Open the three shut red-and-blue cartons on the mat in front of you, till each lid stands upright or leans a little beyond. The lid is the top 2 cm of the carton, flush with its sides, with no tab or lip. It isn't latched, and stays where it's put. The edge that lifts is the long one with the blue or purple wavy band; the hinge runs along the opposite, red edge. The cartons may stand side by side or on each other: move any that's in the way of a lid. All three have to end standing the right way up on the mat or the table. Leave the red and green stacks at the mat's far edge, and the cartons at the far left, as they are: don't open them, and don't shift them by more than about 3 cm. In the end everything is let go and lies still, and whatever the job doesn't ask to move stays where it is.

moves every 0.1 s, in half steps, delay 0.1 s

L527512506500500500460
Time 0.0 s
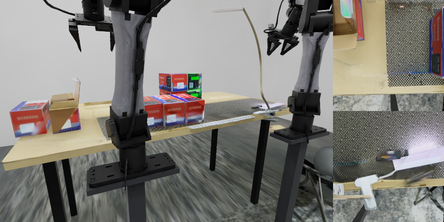C515 R638492488483590540592500538094 L443488408480588544591500540094

L554526514498500500460
L595542524498500500465
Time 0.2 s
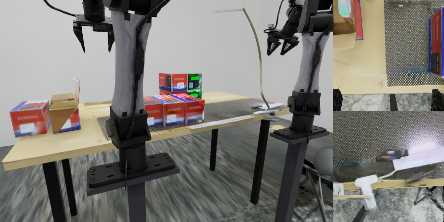C515 R638492488483590540592500538094 L447492409483589542592500538055

L617544529504496501485
L622542530507490504492
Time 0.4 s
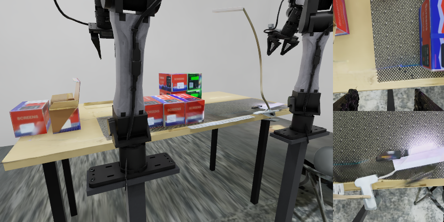C515 R638492488483590540592500538094 L458497411486590540594500533041

L618544533508484502500
L612544538508480502500
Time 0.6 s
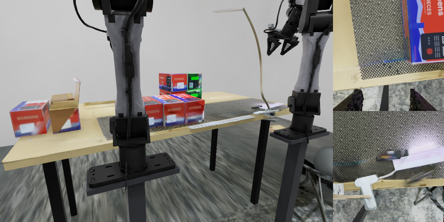C515 R638492488483590540592500538094 L471502413487591540596501530041

L610548541510478502500
L611552544508478502500
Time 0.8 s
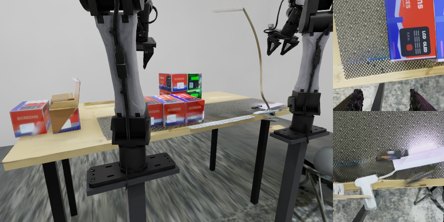C515 R638492488483590540592500538094 L482505416487591540596501529041

L615560547506478501500
L616558547506478499500
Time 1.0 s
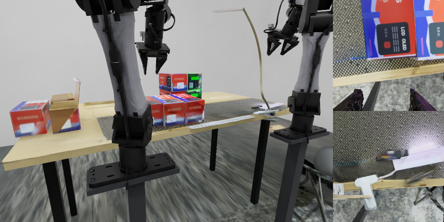C515 R638492488483590540592500538094 L492511418486591539595502530041

L618558547506480499500
L590544537508482500500
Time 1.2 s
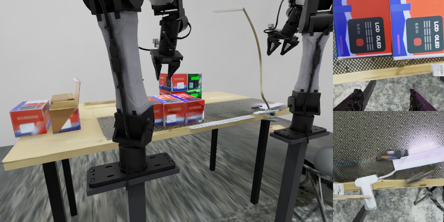C515 R638492488483590540592500538094 L503517421485592537595503531041

L565528531510484500500
L529500525513484499500
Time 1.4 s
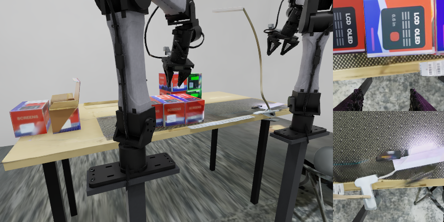C515 R638492488483590540592500538094 L510522423484592536594503533041

L510488519512488501500
L501484515510492500500
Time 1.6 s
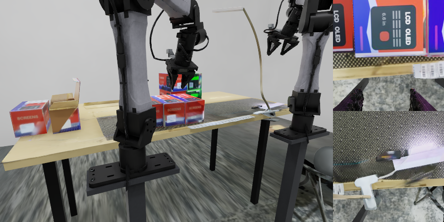C515 R638492488483590540592500538094 L511522424484592537593502536041

L499482512508494502500
L502484511508496502500
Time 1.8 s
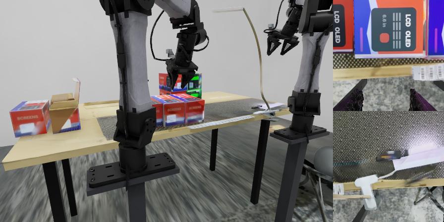C515 R638492488483590540592500538094 L511522424484591537593502536041

L500484510508496502500
L500488508505498503500
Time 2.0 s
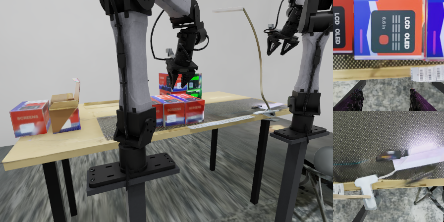C515 R638492488483590540592500538094 L511521425483591539593501538041

L499492504
L500496502
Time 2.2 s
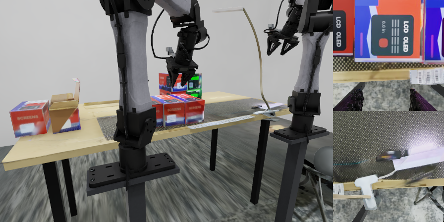C515 R638492488483590540592500538094 L511520425483590540593501538041

hold
hold
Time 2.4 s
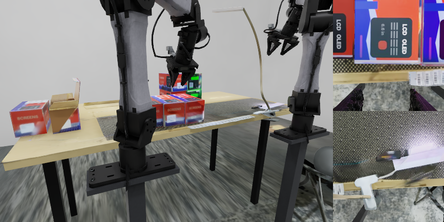C515 R638492488483590540592500538094 L511520426482590541592501538041

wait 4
L504532491487500495500
L510562484477500491500
L510600484477500491500
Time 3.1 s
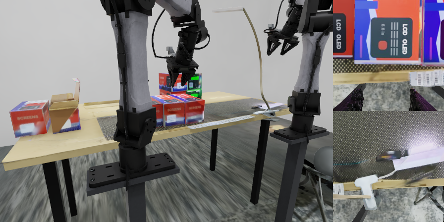C515 R638492488483590540592500538094 L512522425483591538593502538041

L506628483481500492500
L501630496489498493500
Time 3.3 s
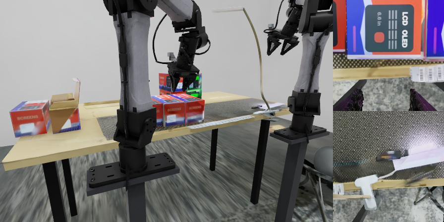C515 R638492488483590540592500538094 L512531423482593533593505537041

L498614516498498491500
L495578538503498488500
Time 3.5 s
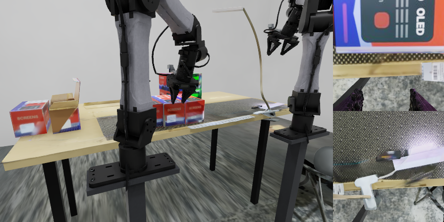C515 R638492488483590540592500538094 L512540423481594530593507537041

L491550549505498489500
L485528556504500491500
